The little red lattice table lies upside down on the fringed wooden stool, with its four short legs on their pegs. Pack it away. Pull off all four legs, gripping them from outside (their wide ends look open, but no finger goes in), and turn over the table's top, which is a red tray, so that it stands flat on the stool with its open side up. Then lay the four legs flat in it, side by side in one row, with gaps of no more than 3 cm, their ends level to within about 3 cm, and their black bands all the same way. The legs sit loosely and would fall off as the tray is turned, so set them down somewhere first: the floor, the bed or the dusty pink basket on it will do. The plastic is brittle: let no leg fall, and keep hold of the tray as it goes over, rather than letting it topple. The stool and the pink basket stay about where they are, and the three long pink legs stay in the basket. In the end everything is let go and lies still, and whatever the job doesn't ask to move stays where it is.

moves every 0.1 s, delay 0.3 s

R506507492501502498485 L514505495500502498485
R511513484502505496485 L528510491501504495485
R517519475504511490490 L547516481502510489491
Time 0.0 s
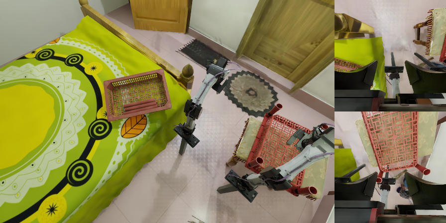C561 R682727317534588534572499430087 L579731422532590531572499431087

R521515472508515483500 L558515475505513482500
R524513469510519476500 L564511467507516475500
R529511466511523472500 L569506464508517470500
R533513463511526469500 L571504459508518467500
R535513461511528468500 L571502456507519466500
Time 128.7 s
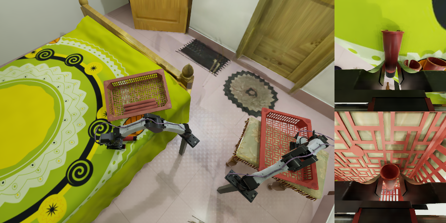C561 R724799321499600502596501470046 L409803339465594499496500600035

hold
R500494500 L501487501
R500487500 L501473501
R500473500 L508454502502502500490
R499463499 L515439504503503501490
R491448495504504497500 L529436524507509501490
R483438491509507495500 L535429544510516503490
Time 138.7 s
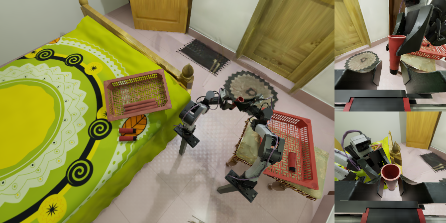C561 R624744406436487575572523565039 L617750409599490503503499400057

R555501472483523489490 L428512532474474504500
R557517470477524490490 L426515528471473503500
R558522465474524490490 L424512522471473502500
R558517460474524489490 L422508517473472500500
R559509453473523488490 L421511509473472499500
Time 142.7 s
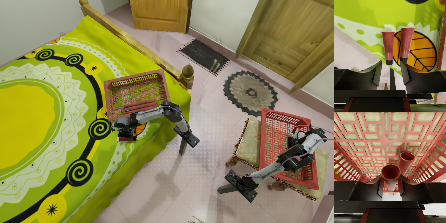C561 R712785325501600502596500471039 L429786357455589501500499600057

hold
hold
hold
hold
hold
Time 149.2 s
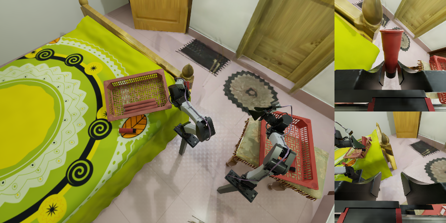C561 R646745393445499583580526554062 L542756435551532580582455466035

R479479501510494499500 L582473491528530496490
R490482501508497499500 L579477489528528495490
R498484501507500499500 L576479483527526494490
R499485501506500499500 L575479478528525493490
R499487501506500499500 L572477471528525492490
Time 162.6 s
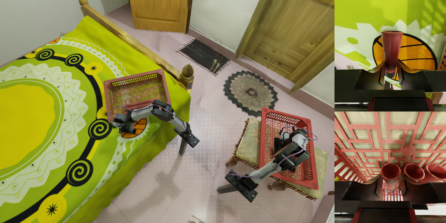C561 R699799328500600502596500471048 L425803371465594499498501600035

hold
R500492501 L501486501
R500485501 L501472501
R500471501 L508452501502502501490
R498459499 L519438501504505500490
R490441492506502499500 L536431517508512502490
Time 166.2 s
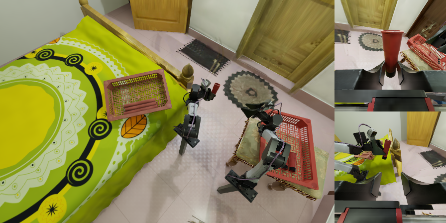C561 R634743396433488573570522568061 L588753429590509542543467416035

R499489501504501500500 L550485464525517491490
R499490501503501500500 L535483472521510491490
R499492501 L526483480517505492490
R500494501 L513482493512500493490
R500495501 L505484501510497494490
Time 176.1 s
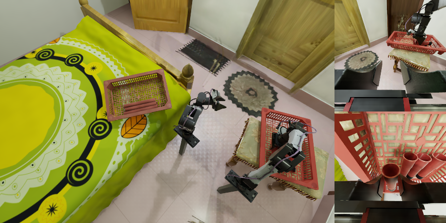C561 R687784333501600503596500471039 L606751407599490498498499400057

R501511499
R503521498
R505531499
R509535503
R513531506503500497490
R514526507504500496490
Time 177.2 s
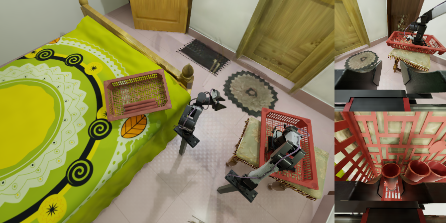C561 R686797330497600499596503471039 L606751407599490498498499400057

R509505506504500496490
R509505506503500496490
R509505506503500496490
R509505506504500496514
R509505506504500497506
R508505506504500497505
R506501504502500498500
R503500502
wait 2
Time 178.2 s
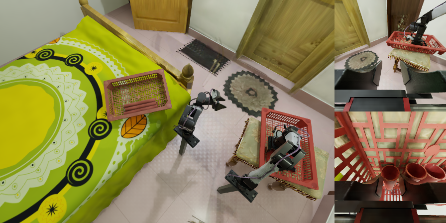C561 R688798331500600502596500471045 L606751407599490498498499400057

R499492500
R499484500
R499469499
R499455499
R493435494505500498500
R485421487510500497500
R479413481515500496500
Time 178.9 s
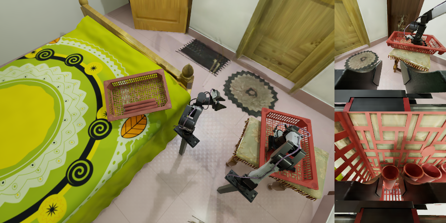C561 R689796332501600502596500471045 L606751407599490498498499400057

R476412481519500496500
R477431484514499499500
R478449488509499501500
R483469494504498503500
R486481496502499503500
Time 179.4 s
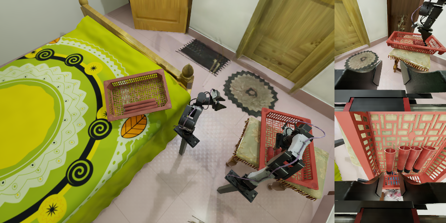C561 R687771328509598516595497470045 L606751407599490498498499400057

R489483497503499502500
R492484499503499501500
R493484500504499500500
R494484500504500500500
R494486500504500499500
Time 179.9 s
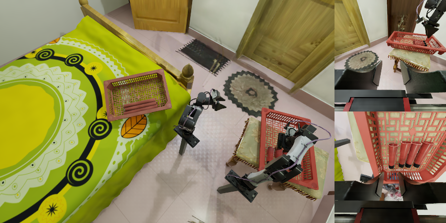C561 R684765326507598519596499470045 L606751407599490498498499400057

R496489500
R497493500
R499498500
hold
hold
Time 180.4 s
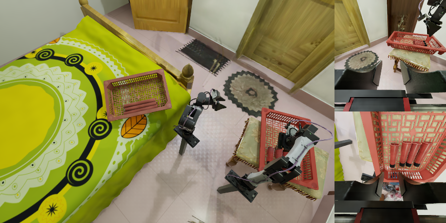C561 R682761326507597522596500471045 L606751407599490498498499400057

hold
hold
hold
hold
hold
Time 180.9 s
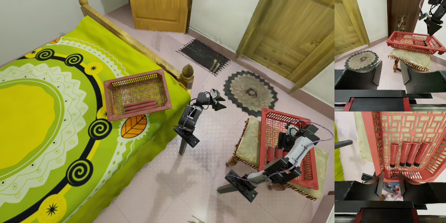C561 R682760326507597523596500471045 L606751407599490498498499400057

hold
hold
hold
hold
hold
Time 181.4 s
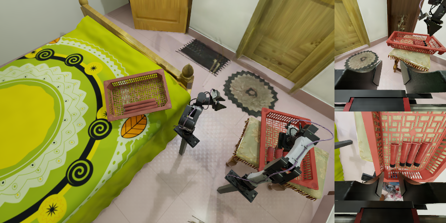C561 R682760326507597523596500471045 L606751407599490498498499400057

hold
hold
hold
hold
hold
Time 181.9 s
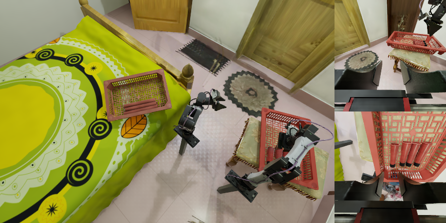C561 R682760326507597523596500471045 L606751407599490498498499400057

done
